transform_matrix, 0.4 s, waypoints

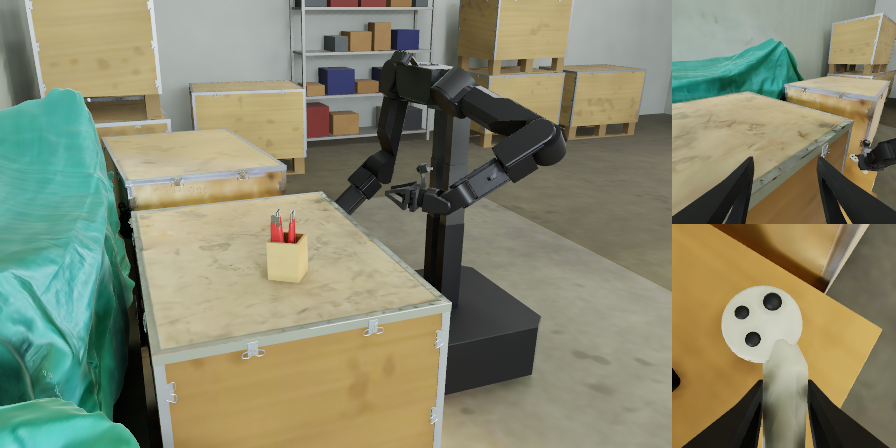R 443 -339 -321, 39 -50 -77, -78 -62 1, 32. L 375 305 109, 71 -70 8, -70 -71 0, 49. Base. Camera 1114 1854 628, -32 -88 -34, -94 34 0
right matrix: 0.484 -0.782 0.393 0.443 -0.601 -0.623 -0.500 -0.339 0.636 0.005 -0.772 -0.321; gripper: 0.032
left matrix: -0.058 -0.703 0.709 0.375 0.061 -0.711 -0.700 0.305 0.996 0.003 0.084 0.109; gripper: 0.049
base: 0.000 0.000 0.000

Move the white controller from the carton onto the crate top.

right matrix: 0.481 -0.780 0.401 0.446 -0.600 -0.626 -0.499 -0.339 0.640 -0.001 -0.769 -0.317; gripper: 0.015
left matrix: -0.058 -0.703 0.709 0.375 0.062 -0.711 -0.700 0.305 0.996 0.003 0.085 0.109; gripper: 0.050
